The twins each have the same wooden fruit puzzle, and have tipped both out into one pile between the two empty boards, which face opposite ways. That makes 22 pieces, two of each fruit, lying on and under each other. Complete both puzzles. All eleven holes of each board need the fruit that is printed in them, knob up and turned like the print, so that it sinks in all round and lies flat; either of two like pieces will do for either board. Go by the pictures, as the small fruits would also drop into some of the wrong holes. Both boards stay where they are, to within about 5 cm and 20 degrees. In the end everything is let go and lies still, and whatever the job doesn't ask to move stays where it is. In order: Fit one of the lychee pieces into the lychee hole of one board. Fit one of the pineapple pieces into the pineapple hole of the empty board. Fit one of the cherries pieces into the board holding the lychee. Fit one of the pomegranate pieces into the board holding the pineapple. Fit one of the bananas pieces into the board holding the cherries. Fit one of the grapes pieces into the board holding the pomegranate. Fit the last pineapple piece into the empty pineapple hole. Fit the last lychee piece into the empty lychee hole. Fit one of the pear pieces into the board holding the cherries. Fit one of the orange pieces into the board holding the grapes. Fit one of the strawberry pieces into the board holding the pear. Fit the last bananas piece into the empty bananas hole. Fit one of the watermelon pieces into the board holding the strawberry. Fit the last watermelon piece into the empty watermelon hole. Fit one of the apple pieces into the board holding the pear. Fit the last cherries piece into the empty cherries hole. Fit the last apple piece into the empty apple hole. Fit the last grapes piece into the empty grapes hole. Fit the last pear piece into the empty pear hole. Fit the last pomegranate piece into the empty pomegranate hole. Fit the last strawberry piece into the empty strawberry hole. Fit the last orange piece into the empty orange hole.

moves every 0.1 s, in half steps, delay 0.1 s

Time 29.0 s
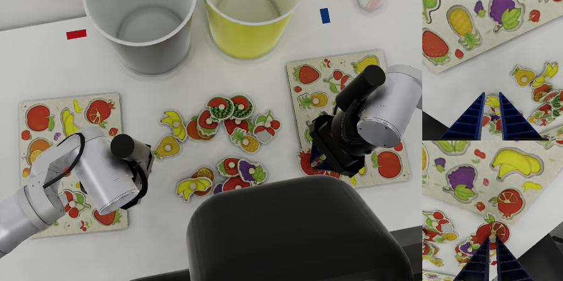C578 R553763292482598490561503421012e621677267 L469763284508599511530487595024e409689239

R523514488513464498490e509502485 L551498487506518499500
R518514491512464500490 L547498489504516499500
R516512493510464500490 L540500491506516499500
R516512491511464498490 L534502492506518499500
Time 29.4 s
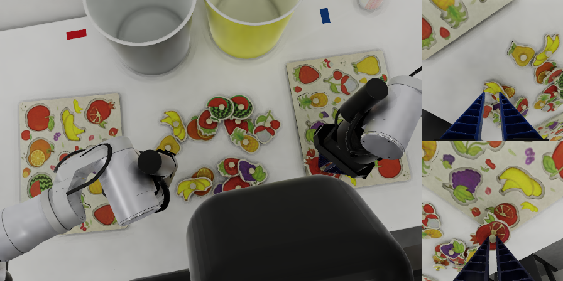C578 R557766290485599495580509441012e623676265 L479763282510598514541483590024e413693241

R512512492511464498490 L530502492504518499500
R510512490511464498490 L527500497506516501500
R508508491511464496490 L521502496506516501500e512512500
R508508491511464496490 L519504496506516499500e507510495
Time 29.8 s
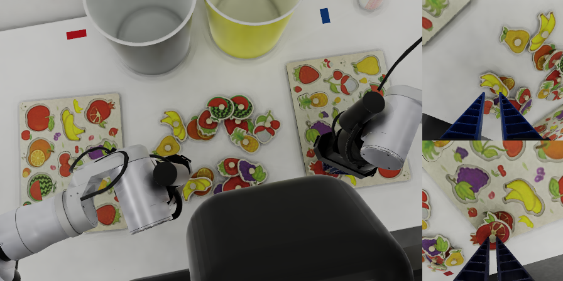C578 R560769290487599500593512465012e623676264 L485764281512598517552479583024e415694243

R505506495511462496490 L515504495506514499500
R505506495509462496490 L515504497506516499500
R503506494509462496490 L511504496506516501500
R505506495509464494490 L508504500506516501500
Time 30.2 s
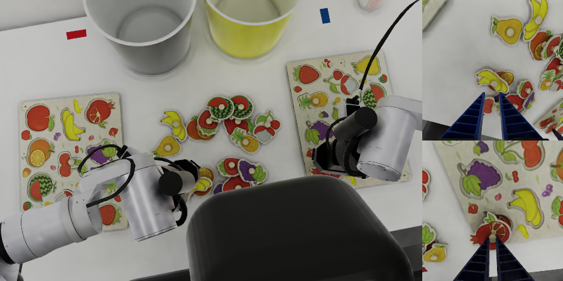C578 R561770290490599505599510493012e623675265 L488765280514597520561476576024e416695242

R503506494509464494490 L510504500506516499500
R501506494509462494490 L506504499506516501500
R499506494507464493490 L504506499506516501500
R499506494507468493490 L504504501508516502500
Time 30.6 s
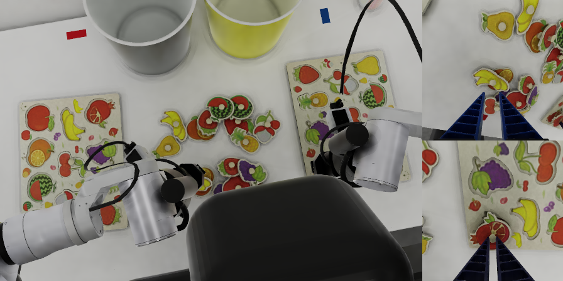C578 R563772290493599510598505520012e622676265 L490766280516596522569473567024e416695242

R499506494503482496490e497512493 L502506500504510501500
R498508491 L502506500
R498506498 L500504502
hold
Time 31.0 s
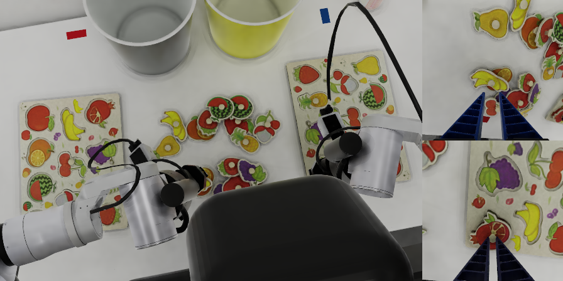C578 R562773289494599511595502531012e622678265 L490768280517596524573472562024e416695242

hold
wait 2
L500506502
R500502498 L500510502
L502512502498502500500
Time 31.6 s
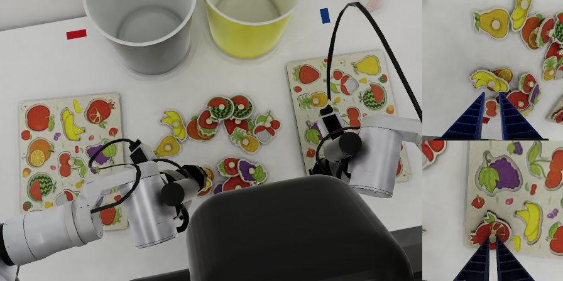C578 R563773289494599511595502531012e622678265 L490768281517596524573472562024e416695242

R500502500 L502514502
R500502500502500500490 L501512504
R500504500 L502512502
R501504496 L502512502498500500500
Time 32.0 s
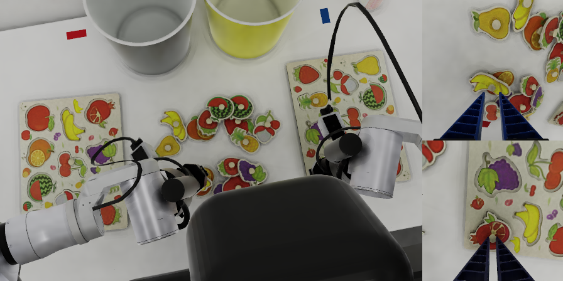C578 R563774289494599512595502531012e622678265 L491771281518596523574472562024e417696242

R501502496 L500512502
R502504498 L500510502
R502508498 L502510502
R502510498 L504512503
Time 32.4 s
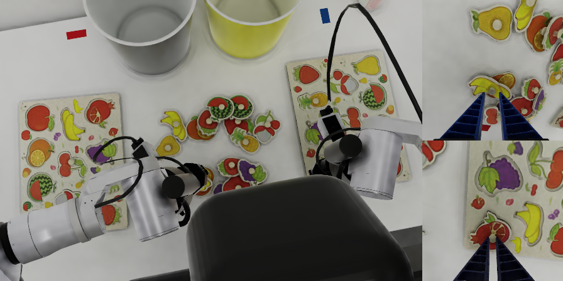C578 R563774289494599512595502531012e622678265 L491773282518596522574472562024e417696242

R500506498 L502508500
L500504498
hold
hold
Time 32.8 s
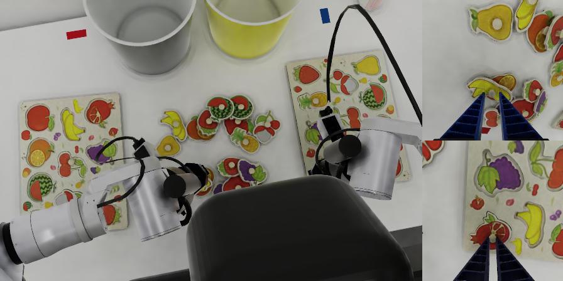C578 R563775289494599512595502531012e621679264 L491774282518596522574472562024e418697242

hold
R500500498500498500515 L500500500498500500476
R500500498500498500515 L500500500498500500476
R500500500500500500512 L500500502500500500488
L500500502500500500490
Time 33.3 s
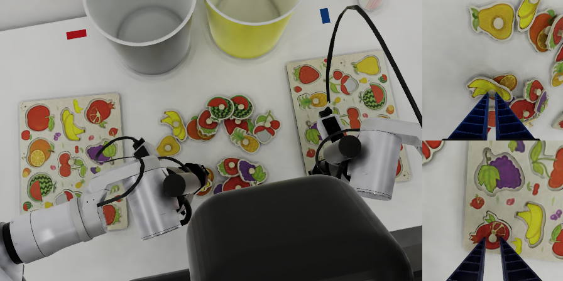C578 R563775289494599512595502531024e621679264 L491774282518596521574473562011e418697243

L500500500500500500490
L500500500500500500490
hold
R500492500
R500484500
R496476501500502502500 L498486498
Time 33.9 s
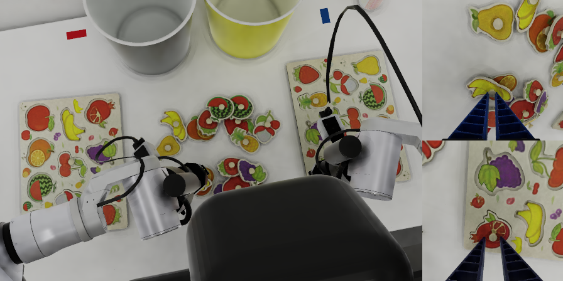C578 R563775288494599512595502531025e622678265 L491774282518596521574473562011e418696243

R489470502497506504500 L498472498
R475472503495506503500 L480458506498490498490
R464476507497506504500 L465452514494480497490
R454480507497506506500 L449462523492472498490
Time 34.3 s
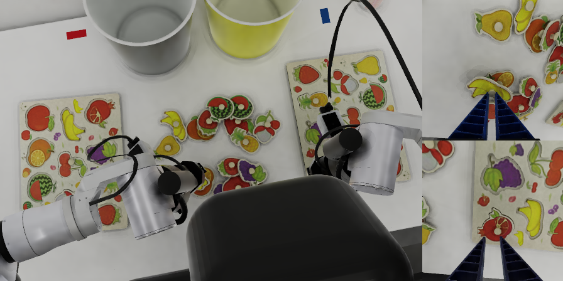C578 R559769288493599509596504528025e621677266 L488769282518596520570473566011e415694243

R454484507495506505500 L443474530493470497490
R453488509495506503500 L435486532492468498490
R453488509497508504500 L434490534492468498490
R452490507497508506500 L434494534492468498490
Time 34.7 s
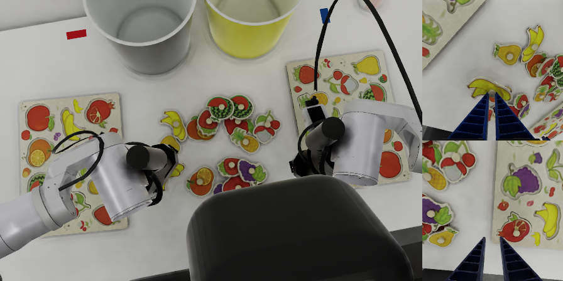C578 R550766289490599506597508523025e616681271 L477763287516597518554477581011e410689241

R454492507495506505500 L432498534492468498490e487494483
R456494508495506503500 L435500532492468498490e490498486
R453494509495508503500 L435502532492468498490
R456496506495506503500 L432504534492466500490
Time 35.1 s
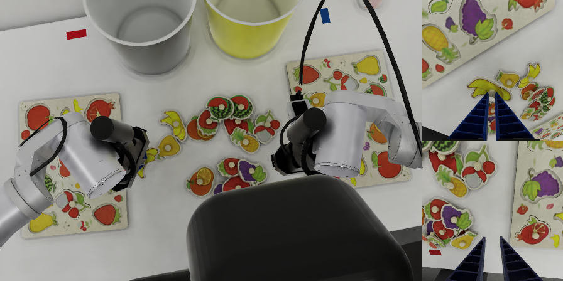C578 R540765290487599503598512518025e610685274 L464763294514598515534481592011e407687239

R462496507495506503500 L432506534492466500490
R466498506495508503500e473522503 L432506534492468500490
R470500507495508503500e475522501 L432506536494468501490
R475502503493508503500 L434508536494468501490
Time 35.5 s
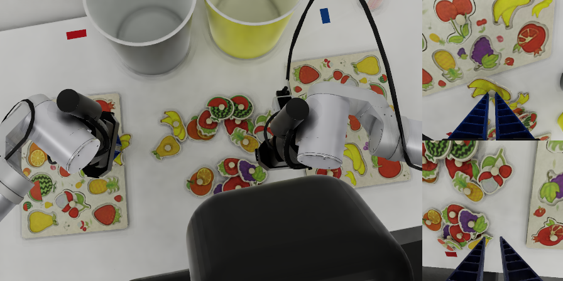C578 R533764291485599501598515513025e604689277 L451764301511599512512487598011e406685239

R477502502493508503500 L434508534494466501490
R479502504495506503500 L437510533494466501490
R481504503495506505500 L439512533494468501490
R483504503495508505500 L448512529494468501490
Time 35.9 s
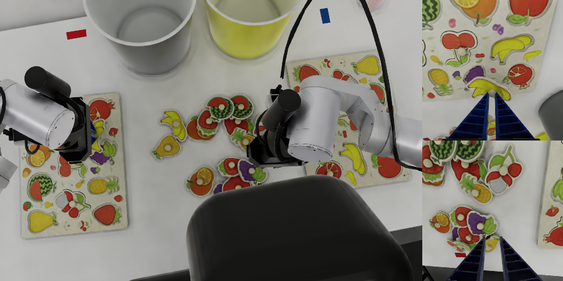C578 R528765291483598497598517507025e601691277 L438766308508599509489491599011e407685241

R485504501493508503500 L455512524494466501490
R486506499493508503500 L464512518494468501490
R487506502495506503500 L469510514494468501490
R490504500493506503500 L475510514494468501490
